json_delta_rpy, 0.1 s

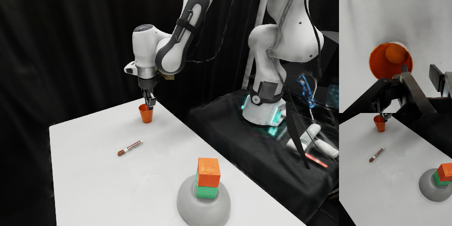R 425 -296 122, -4 -13 -99, 10 99 -13, 34. Camera 705 357 554, -43 -71 -56, -85 53 -2

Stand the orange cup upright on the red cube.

{"arm": {"position": {"x": 0.1, "y": 0.4, "z": 0.1}, "rotation": {"roll": -0.3, "pitch": -0.1, "yaw": 0.0}, "grip": 0.40}}
